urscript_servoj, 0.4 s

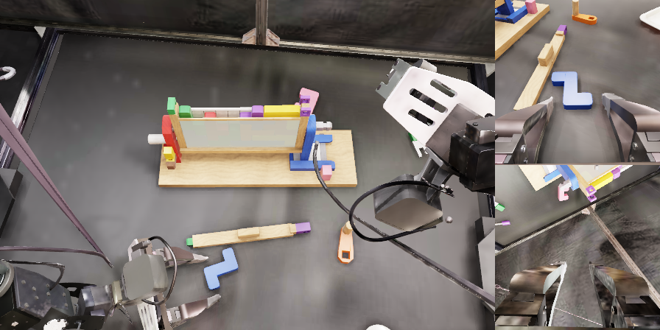R joints 10 -22 30 -55 79 -53, 137 -182 301, 76 25 -60, 9 88 47, 27. L joints -27 27 45 117 46 -162, -48 41 14, 36 -79 -50, -91 -41 0, 57. Camera -168 -42 699, 42 5 -90, 11 -99 -1
servoj([0.1703, -0.3799, 0.5177, -0.9542, 1.3724, -0.9208]) # right
rq_move(158) # right
servoj([-0.4732, 0.4767, 0.7835, 2.0346, 0.8104, -2.8263]) # left
rq_move(54) # left

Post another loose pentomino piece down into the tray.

servoj([-0.4768, 0.4793, 0.7797, 2.0240, 0.8157, -2.8168]) # left
rq_move(255) # left
